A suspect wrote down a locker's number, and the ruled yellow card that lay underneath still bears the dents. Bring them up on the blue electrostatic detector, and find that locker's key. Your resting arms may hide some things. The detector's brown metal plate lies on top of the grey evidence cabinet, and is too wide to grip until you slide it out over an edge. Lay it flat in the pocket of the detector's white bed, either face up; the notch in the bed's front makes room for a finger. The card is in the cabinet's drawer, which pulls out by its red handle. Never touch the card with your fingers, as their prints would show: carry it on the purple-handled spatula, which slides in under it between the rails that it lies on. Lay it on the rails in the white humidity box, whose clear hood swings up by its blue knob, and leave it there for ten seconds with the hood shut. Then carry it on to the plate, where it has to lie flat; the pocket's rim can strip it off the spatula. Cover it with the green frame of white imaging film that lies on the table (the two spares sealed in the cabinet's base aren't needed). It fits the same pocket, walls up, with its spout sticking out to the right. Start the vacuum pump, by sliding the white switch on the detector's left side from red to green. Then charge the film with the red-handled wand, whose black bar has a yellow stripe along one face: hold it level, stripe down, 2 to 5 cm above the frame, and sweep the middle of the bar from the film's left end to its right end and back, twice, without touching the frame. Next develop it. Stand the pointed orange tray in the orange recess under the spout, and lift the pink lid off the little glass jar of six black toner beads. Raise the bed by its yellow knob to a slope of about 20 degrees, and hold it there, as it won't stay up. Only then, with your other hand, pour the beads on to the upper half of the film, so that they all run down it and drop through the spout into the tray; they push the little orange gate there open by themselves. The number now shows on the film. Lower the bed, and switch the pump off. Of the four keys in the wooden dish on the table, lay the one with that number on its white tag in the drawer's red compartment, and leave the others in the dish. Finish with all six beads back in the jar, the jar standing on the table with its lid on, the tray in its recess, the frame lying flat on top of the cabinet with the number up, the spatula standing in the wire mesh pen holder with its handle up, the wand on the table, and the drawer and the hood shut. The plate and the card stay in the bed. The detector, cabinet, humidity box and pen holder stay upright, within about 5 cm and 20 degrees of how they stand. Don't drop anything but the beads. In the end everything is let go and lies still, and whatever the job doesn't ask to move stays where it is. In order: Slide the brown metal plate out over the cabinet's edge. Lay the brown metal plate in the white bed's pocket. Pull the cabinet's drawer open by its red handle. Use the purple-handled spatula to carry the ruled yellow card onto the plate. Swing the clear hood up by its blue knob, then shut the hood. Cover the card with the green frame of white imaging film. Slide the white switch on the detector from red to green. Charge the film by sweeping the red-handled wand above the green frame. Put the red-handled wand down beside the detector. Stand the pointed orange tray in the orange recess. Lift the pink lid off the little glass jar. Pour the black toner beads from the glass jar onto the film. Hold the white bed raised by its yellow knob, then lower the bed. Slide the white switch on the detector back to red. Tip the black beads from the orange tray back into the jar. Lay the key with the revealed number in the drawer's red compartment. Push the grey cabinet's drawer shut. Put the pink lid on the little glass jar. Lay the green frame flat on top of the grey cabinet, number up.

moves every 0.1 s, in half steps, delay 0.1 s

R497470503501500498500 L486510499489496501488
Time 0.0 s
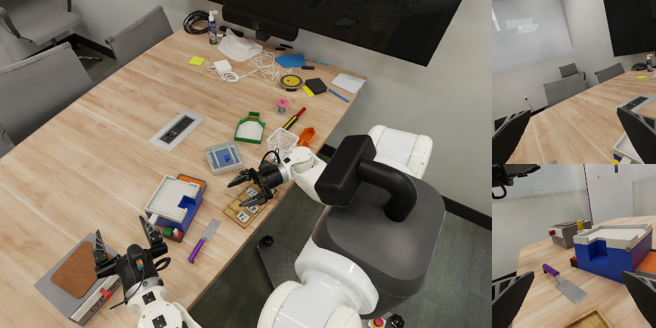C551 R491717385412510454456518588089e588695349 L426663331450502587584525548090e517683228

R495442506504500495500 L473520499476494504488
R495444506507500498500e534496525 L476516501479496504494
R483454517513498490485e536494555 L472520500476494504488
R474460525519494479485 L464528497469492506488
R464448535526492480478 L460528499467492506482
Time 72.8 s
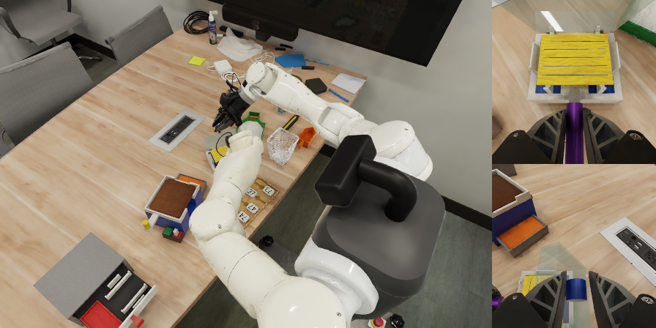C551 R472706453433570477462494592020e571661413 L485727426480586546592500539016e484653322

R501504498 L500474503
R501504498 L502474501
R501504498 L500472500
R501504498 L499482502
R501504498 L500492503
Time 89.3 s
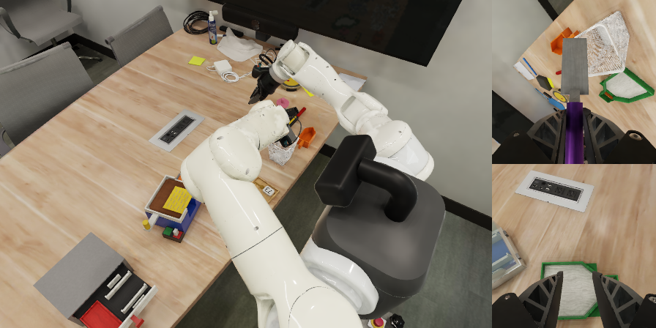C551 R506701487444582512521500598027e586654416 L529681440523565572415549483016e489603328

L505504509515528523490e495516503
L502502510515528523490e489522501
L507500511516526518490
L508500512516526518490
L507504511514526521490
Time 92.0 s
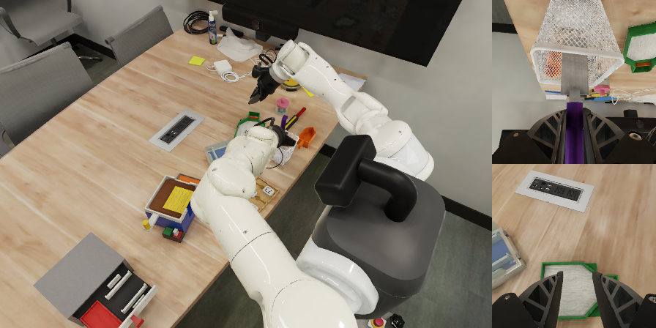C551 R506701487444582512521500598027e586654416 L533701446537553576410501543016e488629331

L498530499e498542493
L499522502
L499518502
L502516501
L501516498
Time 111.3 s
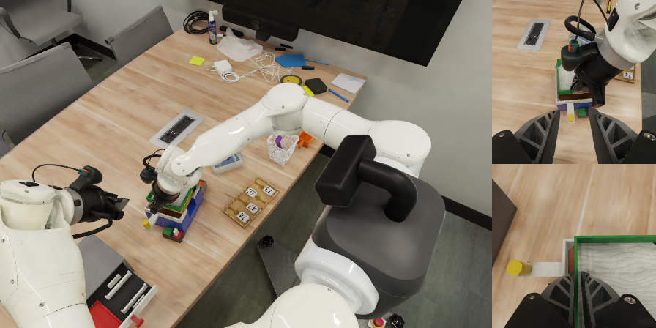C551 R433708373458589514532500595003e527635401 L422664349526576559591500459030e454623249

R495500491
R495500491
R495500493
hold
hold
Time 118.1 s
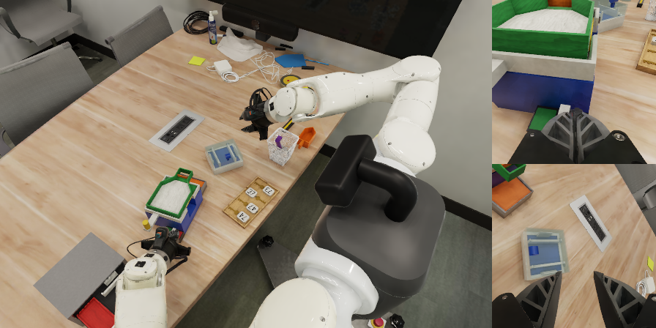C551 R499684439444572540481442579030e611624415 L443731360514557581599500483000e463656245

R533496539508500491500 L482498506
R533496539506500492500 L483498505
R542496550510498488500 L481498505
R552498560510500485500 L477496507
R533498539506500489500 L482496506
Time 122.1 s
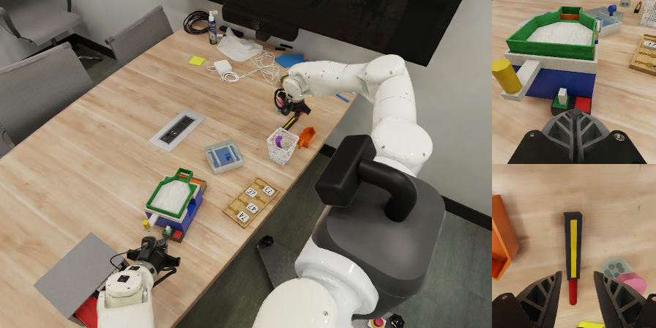C551 R551723494506594534421484559030e594628421 L439722349513557581599500484000e464649235

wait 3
R502528510
R505556517
R511564519
R511556519
R507532511
R505526509
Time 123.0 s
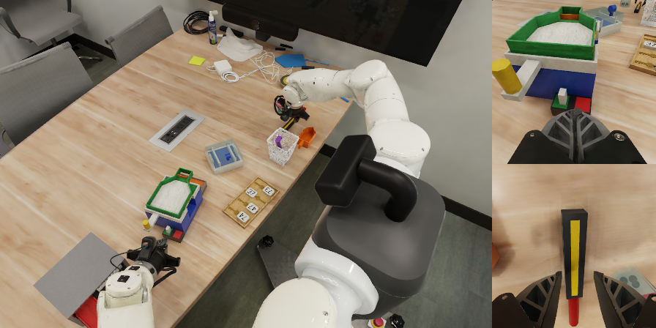C551 R552735498506594534421484559030e587632422 L439722349513557581599500484000e464649235

R503528513
R504524508
R503510505500500500470
R500502503500500500470
R499500502500500500477
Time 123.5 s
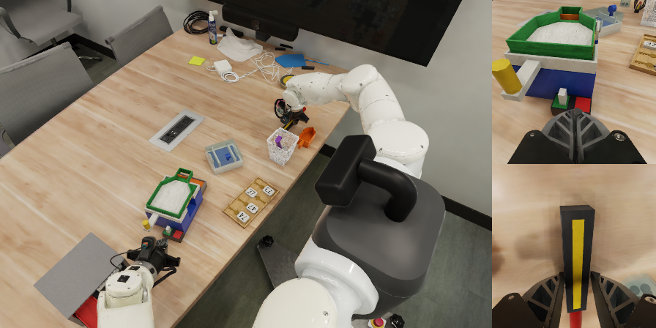C551 R553740500506594533421485559023e584635422 L439722349513557581599500484000e464649235

R497500500500500500478
R499500502500500500478
R500474500
R500450500
R497460503
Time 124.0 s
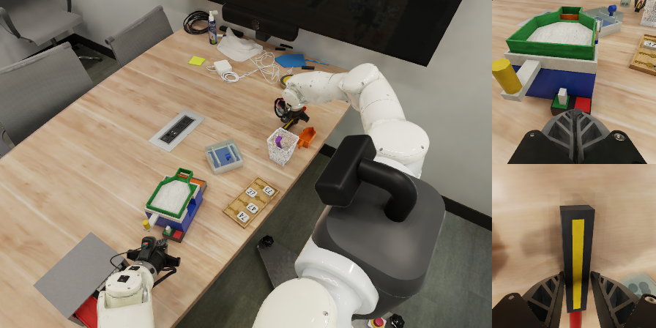C551 R553737499507594533420485559023e584635422 L439722349513557581599500484000e464649235

R496486502
hold
hold
hold
R492470494496504505490 L501486506503500490514
R486442486490508510490 L504472511506500479509
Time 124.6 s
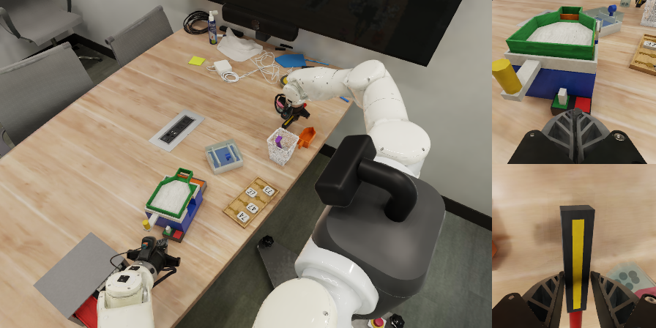C551 R553733499506594532421485559023e587632422 L440722349515557581599498483002e464649235

R476426486487508516490 L494464513506498479506
R481454492494504511490 L491476511504498488500
R483456492494504511490 L492476509503500487507
R483442483488506511490 L497470513505500481507
R477426487487508516490 L492462517506500479500
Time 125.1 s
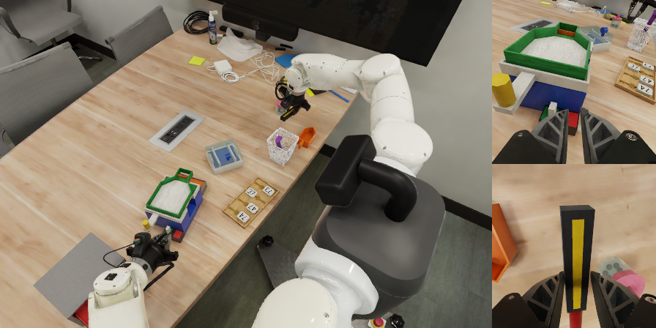C551 R550719495500597523426484565023e593627422 L441716351524550583597482483013e463649237

R481454492494504511490 L495478509503500487500
R483456492494504511490 L492476509503500487508
R483442483488506511490 L496470512505500481508
R476426486487508516490 L493464515506500479505
R482454493492504509490 L494478508503500487500
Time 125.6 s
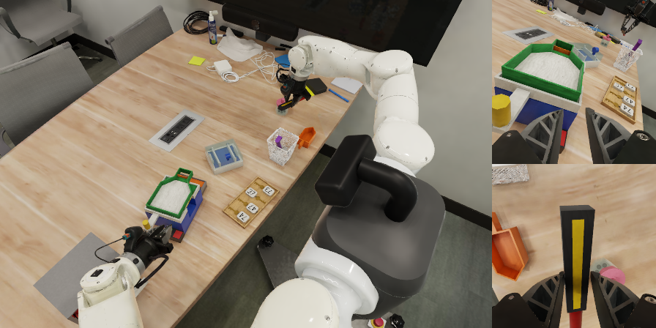C551 R546705491492599514432484571023e597624421 L442709354534542585592465481023e462650240

R483456492492506509490 L494476511503500487508
R481442482488508511490 L497466513505502478508
R474430484487508516490 L496462515504502475500
R466432472485510516490 L493458518503504471507
R456432462482512519490 L496450520504506467506
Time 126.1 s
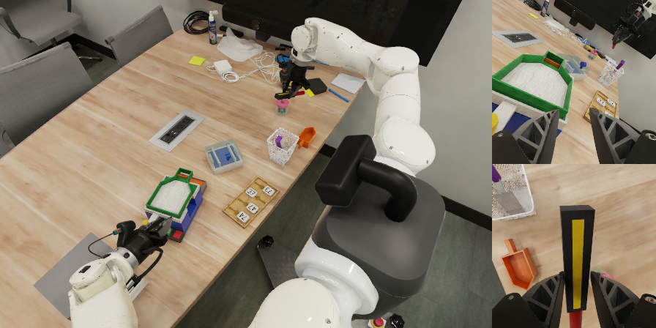C551 R541691487483598504438486577023e598621421 L443702357543532584582448477033e460651245

R448444456482510519490 L494450521504504470506
R451460455483508515490 L495458516501504473500
R459474462485506509490 L496466515501504480500
R456484459485504509490 L496468515501504480500e496510530
R449490451484506510490 L497466513500506477500e496510533
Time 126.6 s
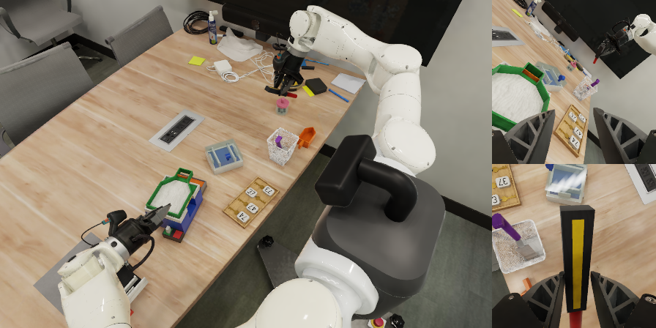C551 R530681476470595491447492584023e597620421 L443691361554518582565429472040e458652253

R449494449484506510490 L496466515500506477500
R447496447484506510490 L495480509502502488500
R447498447485506509490 L495492503
R446500446485504509490 L496500499
R467500468491502505490
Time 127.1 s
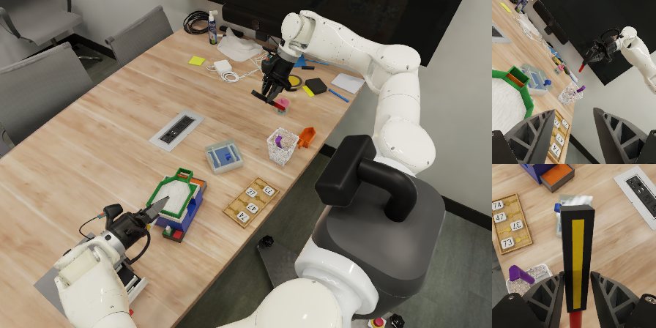C551 R517680463461590479453500588023e597620421 L443686363559510580555422470040e458653258

R467500468491504505490
R454498455485506509490
R447500444484504510490
R467500468491502505490
R468500466491502505490
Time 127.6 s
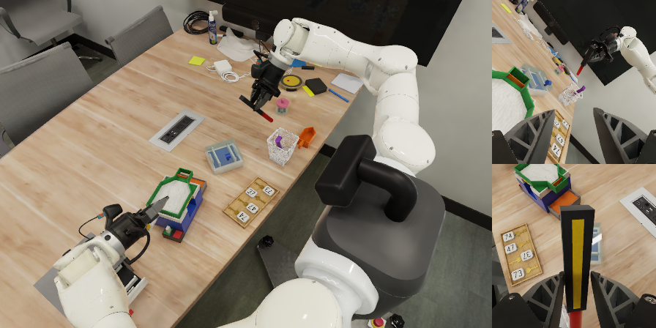C551 R507679452455584471456507589023e595621421 L443686363559510580555422470040e458653258

R456498456485506506490
R449500446482506506490e485494503
R465500467491502505490
R470500468492502504490
R456498456485504506490
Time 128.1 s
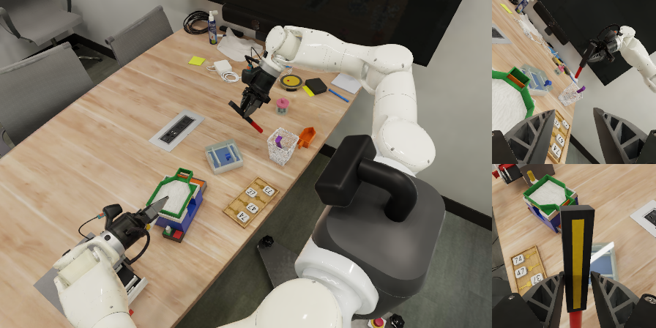C551 R497679443449578464459516590023e593620422 L443686363559510580555422470040e458653258

R447500444482504506490
R468502466489502504490
R469500465489500504490
R456498456485504506490
R447500444482504506490
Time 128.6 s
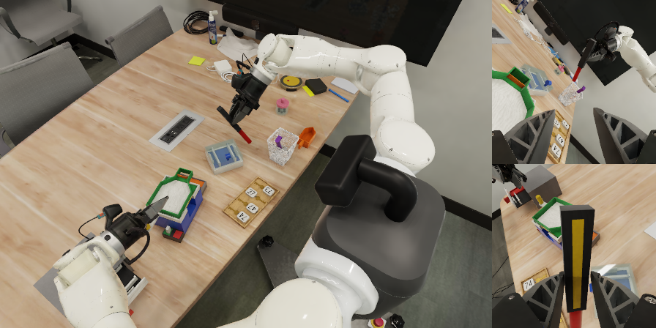C551 R487679432444570456461525589023e590621422 L443686363559510580555422470040e458653258

R469502465487502503490
R469500465487500503490
R456498456483504505490
R447500447482504506490
R469502465490502502490
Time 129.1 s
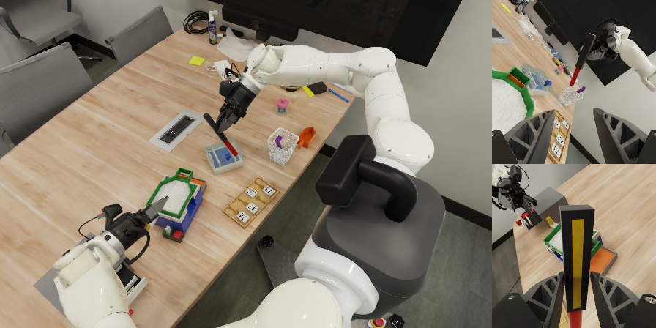C551 R476679421440561448463536586023e584623423 L443686363559510580555422470040e458653258

R468500464487500503490
R454496455481502505490
R451500450481504505490
R451500453479504506490
R450500447474502507490
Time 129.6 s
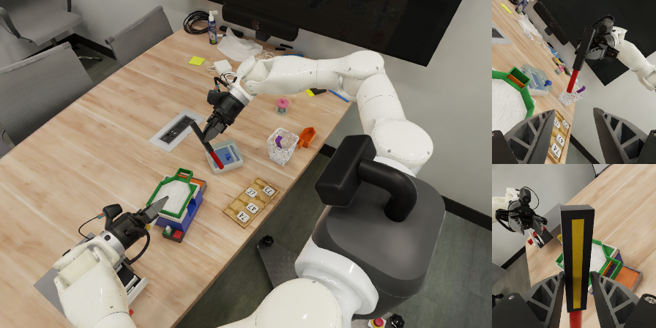C551 R466678410437550441463547580023e578626423 L443686363559510580555422470040e458653258

R462502461481502505490 Le496490502
R464502465479502504490 Le496490502
R456496459469502506490
R460500455464500507490
R465502464465500505490
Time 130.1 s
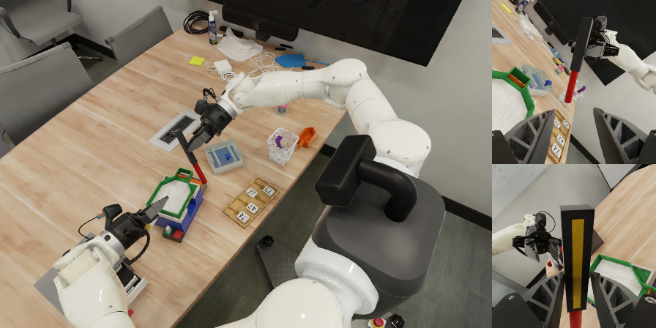C551 R455678399434532432461563567023e569632422 L443686363558510580555422470040e457652258

R478502482479500504490
R483500483482500503490
R478496482478500505490
R479500478479500504490
R488500490487500503490
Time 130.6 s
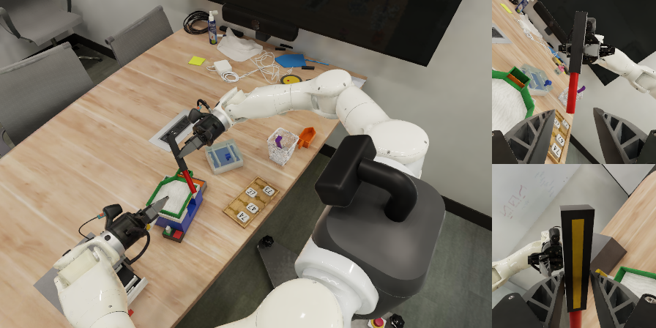C551 R450678392433514427459575552023e562639420 L443686363559510580555422470040e457652258

R491498492489500501490
R486498492487500503490
R489500488487500503490
R491500492490500502490
R492498494492500501490
